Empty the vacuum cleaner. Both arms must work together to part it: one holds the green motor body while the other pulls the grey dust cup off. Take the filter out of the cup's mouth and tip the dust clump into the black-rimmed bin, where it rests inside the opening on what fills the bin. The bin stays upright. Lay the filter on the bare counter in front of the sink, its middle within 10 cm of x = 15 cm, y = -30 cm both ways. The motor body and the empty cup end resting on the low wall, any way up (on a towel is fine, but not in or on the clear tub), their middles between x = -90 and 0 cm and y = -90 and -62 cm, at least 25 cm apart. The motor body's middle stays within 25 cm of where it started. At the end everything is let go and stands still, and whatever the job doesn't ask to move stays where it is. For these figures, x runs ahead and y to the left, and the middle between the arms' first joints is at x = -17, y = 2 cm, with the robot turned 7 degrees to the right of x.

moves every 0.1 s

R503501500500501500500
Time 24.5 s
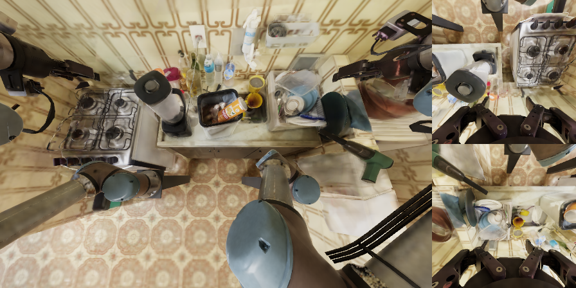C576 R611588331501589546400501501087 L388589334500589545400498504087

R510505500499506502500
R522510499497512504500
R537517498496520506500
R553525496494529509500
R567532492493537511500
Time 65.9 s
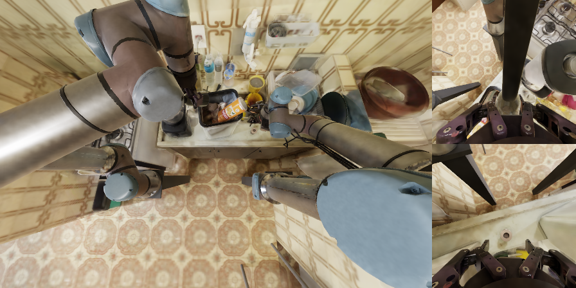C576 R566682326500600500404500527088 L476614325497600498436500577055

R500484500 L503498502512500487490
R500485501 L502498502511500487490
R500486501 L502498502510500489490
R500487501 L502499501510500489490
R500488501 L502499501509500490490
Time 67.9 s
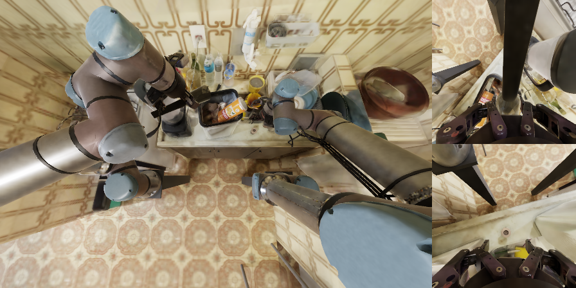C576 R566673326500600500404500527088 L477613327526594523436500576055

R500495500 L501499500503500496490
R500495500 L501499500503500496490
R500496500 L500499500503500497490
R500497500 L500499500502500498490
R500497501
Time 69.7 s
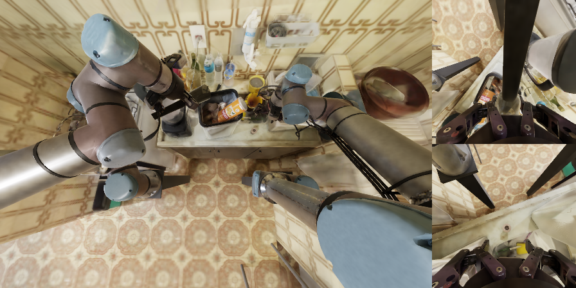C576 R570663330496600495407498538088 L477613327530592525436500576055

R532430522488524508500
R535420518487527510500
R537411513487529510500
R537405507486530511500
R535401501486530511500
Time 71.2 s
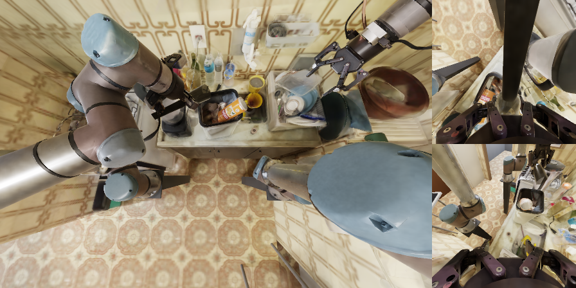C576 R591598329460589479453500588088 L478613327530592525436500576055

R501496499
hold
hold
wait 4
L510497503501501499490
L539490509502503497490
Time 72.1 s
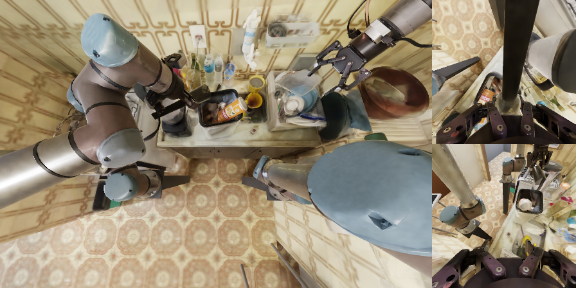C576 R591597329459589479455500589087 L478613327530592526436500577055

L582481517504505495490
L632473521507509492490
L617477518506508493490
L650479514507510491490
L614487508505507493490
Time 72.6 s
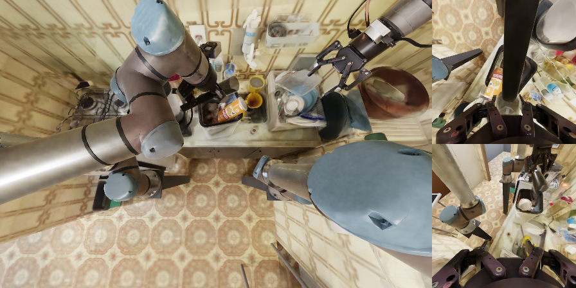C576 R591597329459589479455500589087 L510606331538588528442500581055

L645491502506509491490
L612495499505507494490
L639500491506508492490
L606502491504506494490
L624508483504507492490
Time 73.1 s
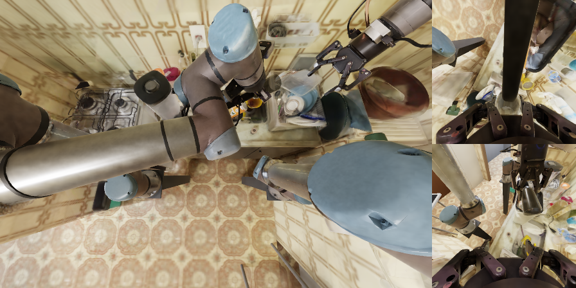C576 R591597329459589479454500589087 L547605330547583529448499586055

L623512478504508492490
L608513477504507493490
L579510482503505495490
L549507487502503497490
L527504493
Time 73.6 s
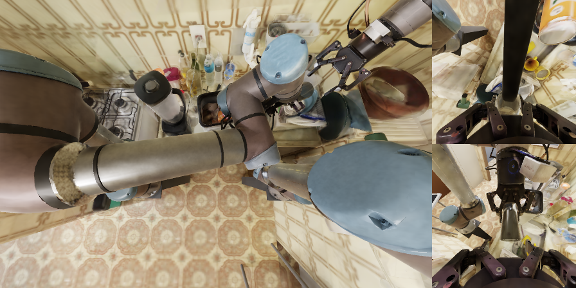C576 R591597329459589479454500589087 L575607324554579529454500589055

L513503496
L507502498
L504501499
L502501500
hold
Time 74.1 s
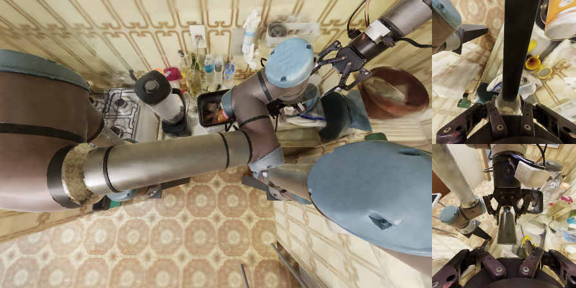C576 R591597329459589479454500589087 L578608323555579529454499589055

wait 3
R497505499
R495510498
R493515497
R492518497
R491519496
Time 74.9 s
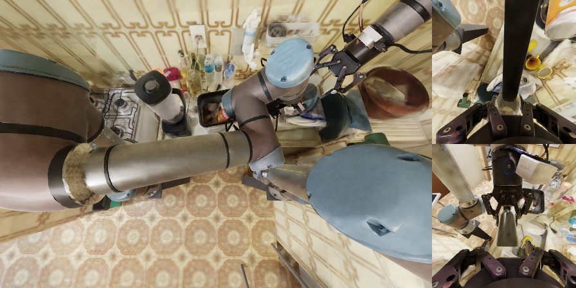C576 R590600328459589479454500589087 L578608323555579529454500589055

R491520496500501500500
R490520496
R490520496
R492517496
R493514497
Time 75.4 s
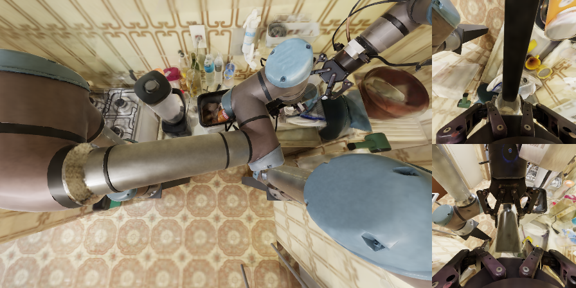C576 R587606327459589479455500589087 L578608323555579529454500589055

R495510498
R497506499
R498504500500501500460
R499502500500501500460
R499501500500501500460
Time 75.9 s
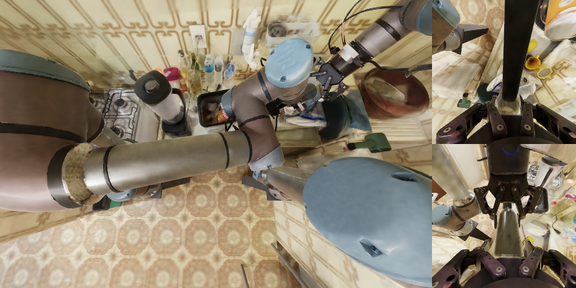C576 R586608327459589479455500590084 L578608323555579529454500589055

hold
R500500500500500500460
R500500500500500500460
R500500500500500500460 L500499500500500500533
R500500500500500500460 L500498500500500500533
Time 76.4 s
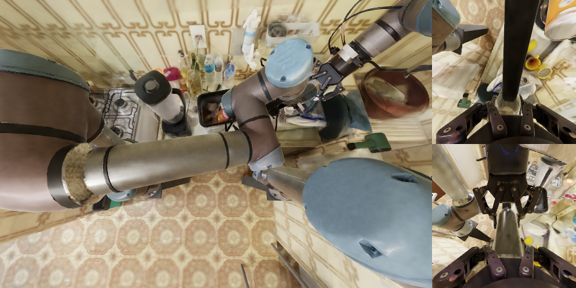C576 R586608327459589480456500590063 L578608323555579528454500589055

R500500500500500500460 L500498500500500500533
L500498500500500500533
L497494498500500499529
L494490496500500499514
L493491496
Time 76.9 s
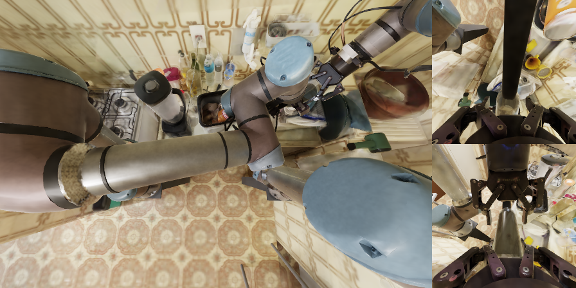C576 R586608327459589480456500590063 L577607323555578529454500589087

L492490495
L491490495
L492490495
R501499500 L492490495
R501497500 L492490495
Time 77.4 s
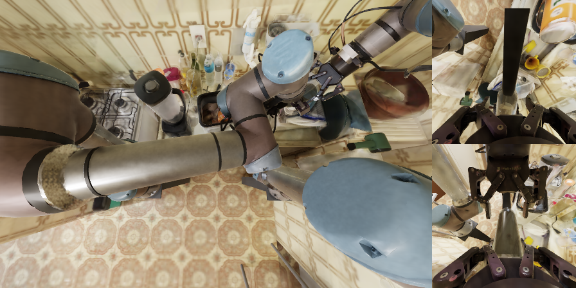C576 R586608327459589480456500590063 L575603322555578529454500589087

R502496501 L492490495
R502496501 L493491496
R502496501 L493492496
R503497501 L494493496
R502497501 L495494497
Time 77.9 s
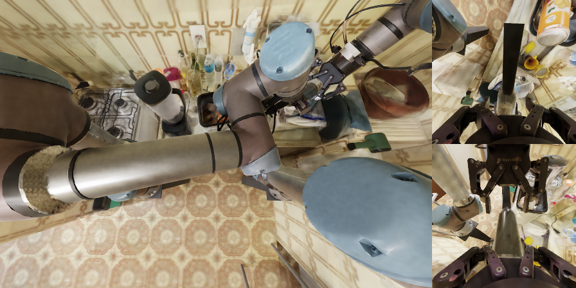C576 R586607327459589480456500590063 L573600321555578529454500589087

R502497501 L495495497
R502497501 L495495497
R502497501 L496496497
R502498501 L496497498
R502498501 L497497498
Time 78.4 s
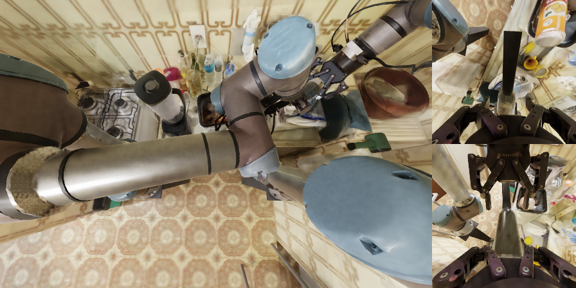C576 R587606327459589480456500590063 L571599320555578529454500589087

R502498501 L497497498
R502498501 L497498498
R501498501 L497498498
L497498498
R501499501 L498498498
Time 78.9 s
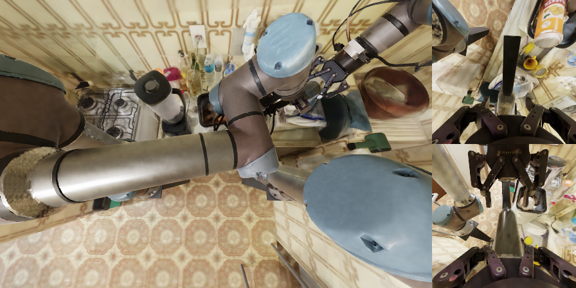C576 R587605327459589480456500590063 L571598320555578529454500589087

L498498498
R501499501 L498498498
L498498498
R501499500 L497497498
R501499500 L497497498
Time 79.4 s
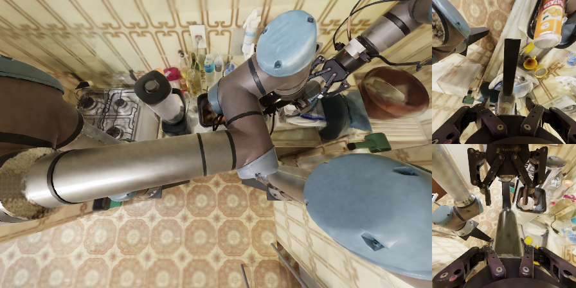C576 R588605327459589480456500590063 L570597319555578529454500589087

R501499500 L497498499
L498499499
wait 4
R502501500
R508503502501498499490
R519507503503497499490
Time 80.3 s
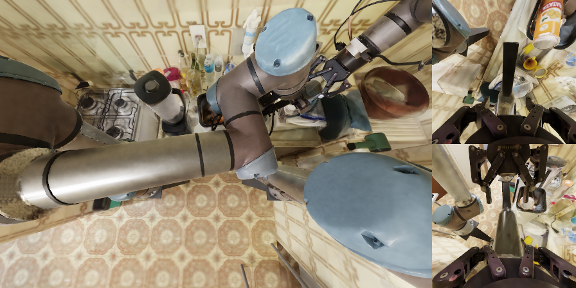C576 R588605328459589480455500589063 L569596319555578529454500589087

R533512504505495498490
R548518505506492497490
R562524504507490496490
R576528501508488495490
R589532497509486495490
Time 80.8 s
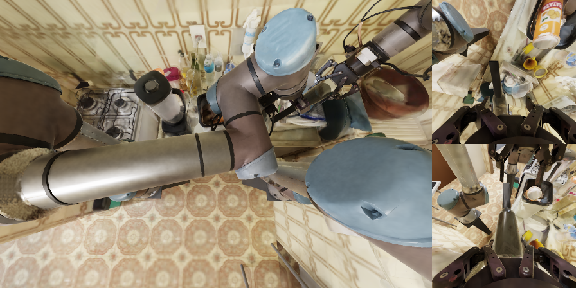C576 R604610328464592482448496585063 L569596319555578529454500589087

R600535491509484494490
R608538483509482493490
R615540474508481493490
R620541464506479492490
R592532469504484494490
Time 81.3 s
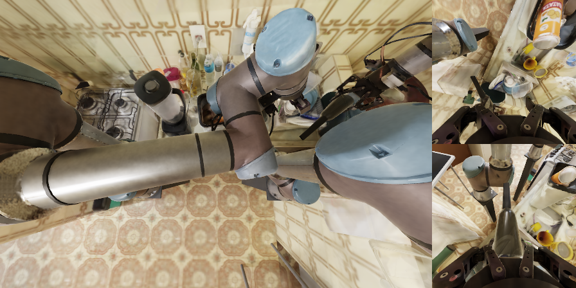C576 R636621322474595485433493574063 L569596319555578529454500589087

R593532461503483494490
R594532451502483494490
R601534438501481494490
R605536425499479495490
R580528438498484496490
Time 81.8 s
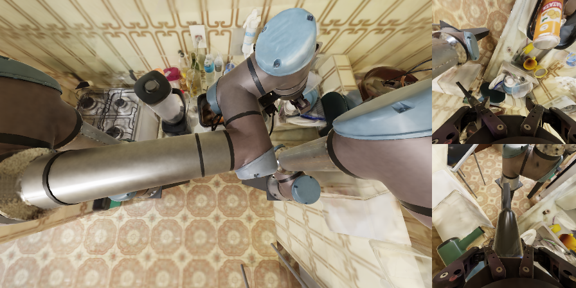C576 R665631306483597483420497559063 L569596319555578529454500589087

R577527431497483497490
R573527424496483498490
R573527413495482498490
R571528405494482499490
R564526400493482500490
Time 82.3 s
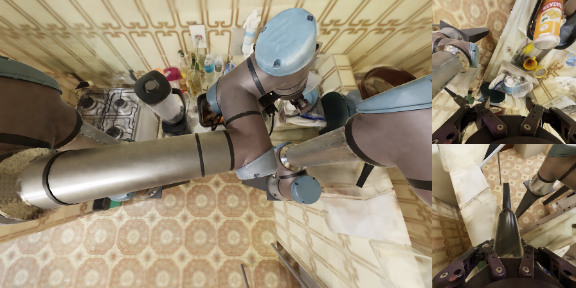C576 R688639282489597476410501544063 L569596319555578529454500589087

R555524400492484501490
R546522404492485502490
R536519410493487503490
R528516420493488504490
R521513431494490504490
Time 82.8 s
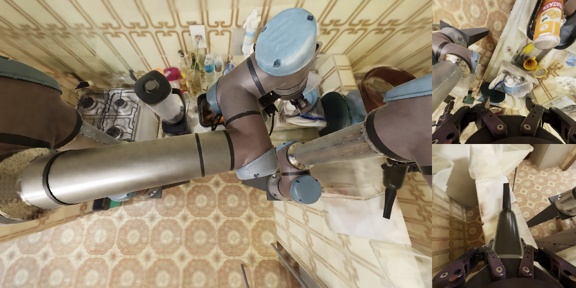C576 R701645254492594467404502529063 L569596319555578529454500589087

R515510444495492503490
R509507460497494503490
R505505474498497502490
R502503485
R501502493
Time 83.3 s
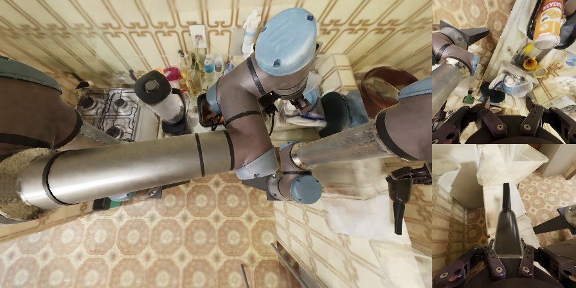C576 R703647242491593464403500524063 L569596319555578529454500589087

R500501497
hold
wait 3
R500506500
R500511501501500499490
R500515501502500499490
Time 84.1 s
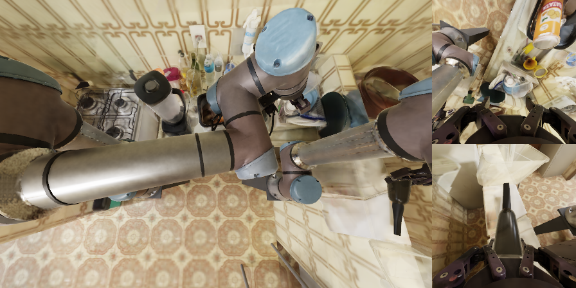C576 R703649242491593464403500524063 L569596319555578529454500589087

R500518501503500499490
R500516501
R500513501
R500510501
R500507500
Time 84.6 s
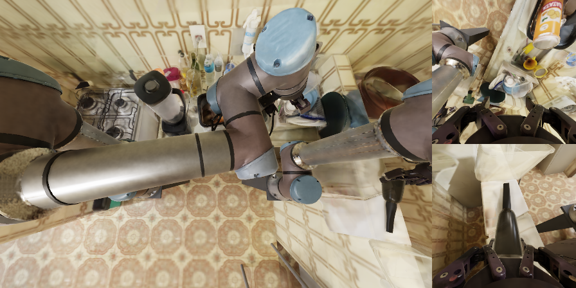C576 R703653242492594466403500524063 L569596319555578529454500589087

R500505500500500500525
R500504500500500500525
R500503500500500500525
R500502500500500500525
R501495502500500500525
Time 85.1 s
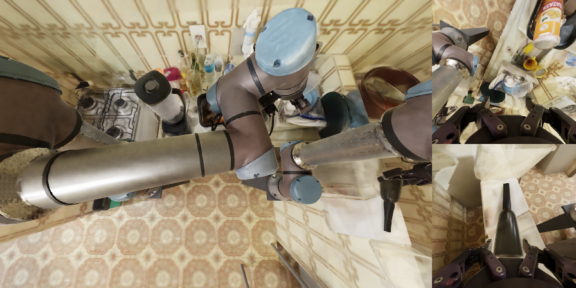C576 R703654242492594466403500524082 L569596319555578529454500589087

R501489505500500500511
R502483507
R502479508
R502477509
R502476509
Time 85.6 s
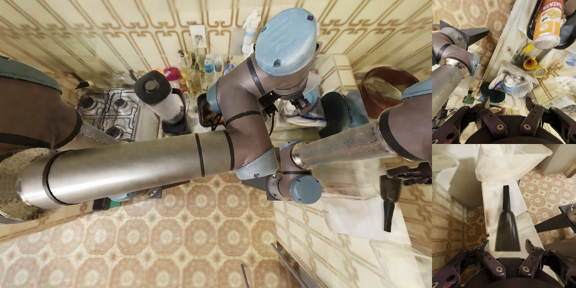C576 R704650243491594466403500524088 L569596319555578529454500589087

R502476509
R502475509
R502475509
R502475510
R502481508
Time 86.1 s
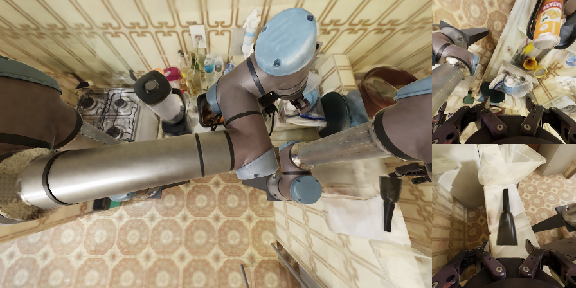C576 R704643246491593466403500524088 L569596319555578529454500589087

R501486506
R501491504
R501495502
R500497502
R500498501
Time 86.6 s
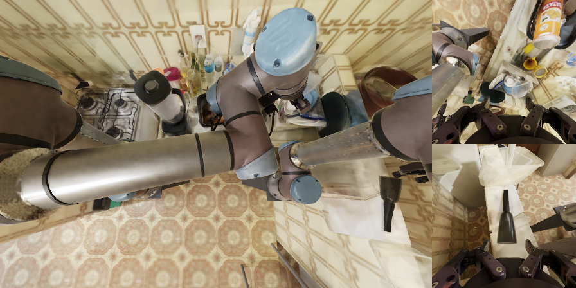C576 R705641247491594466403500524088 L569596319555578529454500589087

R500498501
hold
hold
hold
hold
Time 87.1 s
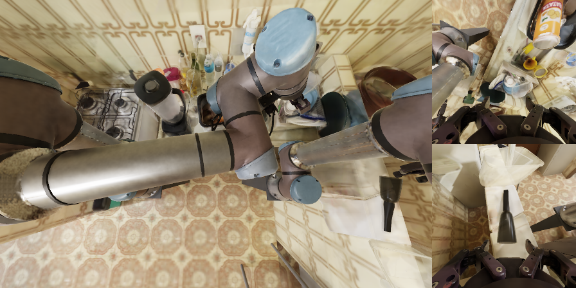C576 R705640247492594466403500524088 L569596319555578529454500589087

hold
hold
hold
hold
hold
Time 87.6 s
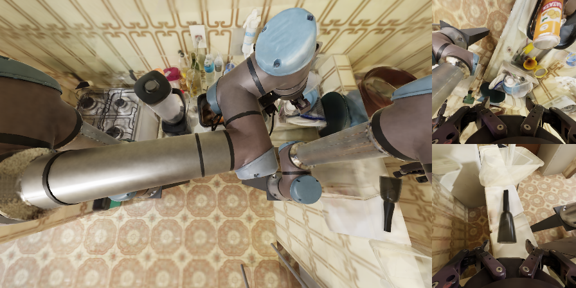C576 R705640247492594466403500524088 L569596319555578529454500589087

hold
hold
hold
hold
hold
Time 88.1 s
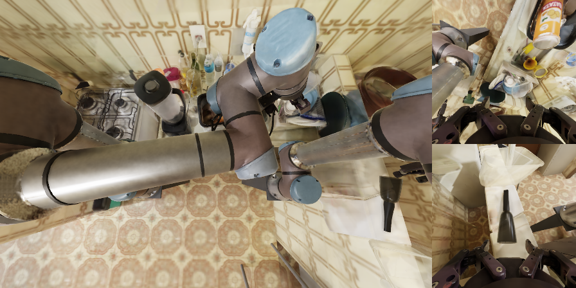C576 R705640247492594466403500524088 L569596319555578529454500589087

done
